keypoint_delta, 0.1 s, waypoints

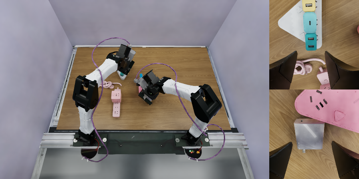R 100 904 425, -29 93 22, 58 -1 82, 79. L -85 826 604, 10 83 55, 86 20 -46, 56. Camera 940, 0 88 48, 100 0 0

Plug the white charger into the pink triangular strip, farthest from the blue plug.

R501516497508502498505505489 L499466490496498506503500501
